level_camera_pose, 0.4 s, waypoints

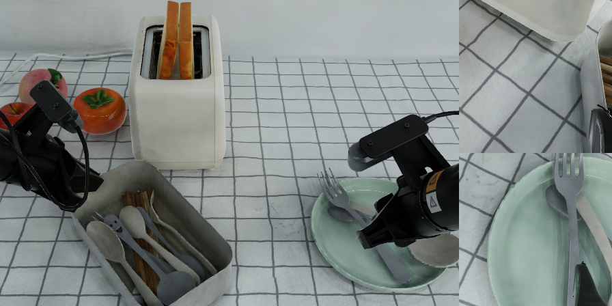R 202 442 365, -9 85 52, 89 -17 43, 22. L -173 464 438, 53 74 41, 62 -1 -78, 2. Camera 520, 2 68 73, 100 -2 0
R550611341491585552589483543022 L457616360553574541562499422002

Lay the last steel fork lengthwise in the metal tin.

R550624343500593536588483544023 L457616360553574541562499422000
